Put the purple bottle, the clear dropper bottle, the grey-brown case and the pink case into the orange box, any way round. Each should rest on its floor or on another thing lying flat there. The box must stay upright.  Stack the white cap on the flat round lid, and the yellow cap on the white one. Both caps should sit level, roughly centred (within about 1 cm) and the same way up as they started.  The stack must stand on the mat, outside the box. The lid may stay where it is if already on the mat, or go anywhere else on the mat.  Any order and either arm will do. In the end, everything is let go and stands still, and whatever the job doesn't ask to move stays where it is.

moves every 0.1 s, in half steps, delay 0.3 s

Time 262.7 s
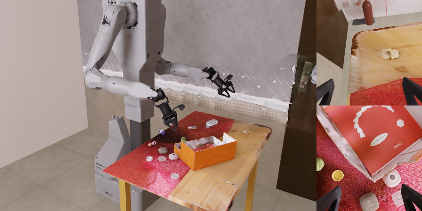C520 R521685649546588487486493401079e400627706 L627668755569561461442514420089e500638837 E500566

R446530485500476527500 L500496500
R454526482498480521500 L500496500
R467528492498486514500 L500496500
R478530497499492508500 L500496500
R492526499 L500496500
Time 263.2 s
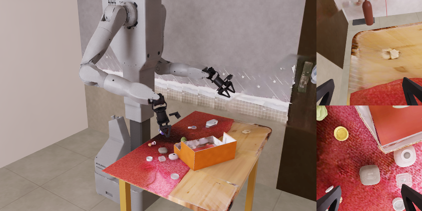C520 R507695650523597501513498401079e396616687 L627668755569561461442514420089e500638837 E500566

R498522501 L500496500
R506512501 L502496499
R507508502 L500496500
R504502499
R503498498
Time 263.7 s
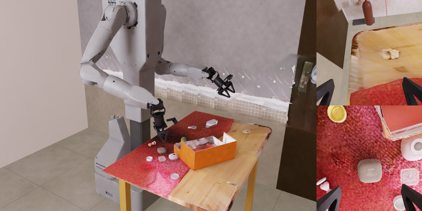C520 R503703650517599502518499402079e397614684 L627668755569561461442514420089e500638837 E500566

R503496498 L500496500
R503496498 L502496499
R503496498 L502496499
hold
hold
